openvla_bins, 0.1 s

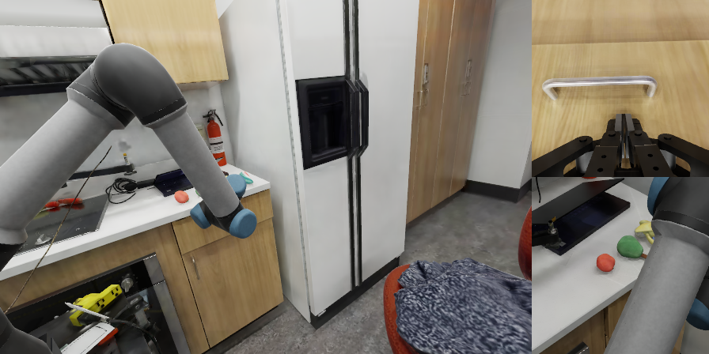R -180 157 946, -29 46 84, -86 27 -44, 1. Camera 355, -13 -94 -32

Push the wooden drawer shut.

130 126 123 128 128 128 0
